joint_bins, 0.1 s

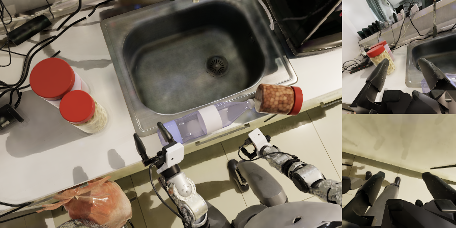R joints -17 -7 -6 81 -4 -4 3, 239 -173 -289, 53 -1 -85, 5 -100 4, 78. L joints -21 15 2 -24 4 45 -6, 410 180 141, 100 -3 -1, -3 -94 -34, 65. Camera 271 193 841, 21 -12 -97, -51 -86 0

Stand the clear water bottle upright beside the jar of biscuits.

128 128 128 128 128 128 128 254 127 132 119 120 131 137 125 207
